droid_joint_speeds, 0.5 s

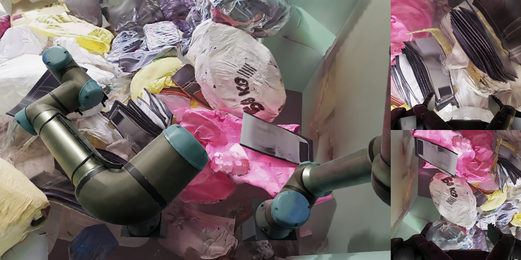R joints -42 -79 -42 -129 68 46, 374 -206 847, 48 -1 -88, 1 100 0, 88. L joints -43 -73 -118 -70 89 19, 374 478 382, 12 11 -99, -50 87 3, 87. Camera -159 32 1140, 50 2 -87, 2 -100 -1

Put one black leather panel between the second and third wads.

[0.00, 0.00, 0.00, 0.00, 0.00, 0.00, 0.00, 0.03, -0.66, -0.21, 0.52, 0.61, -0.85, 0.00]
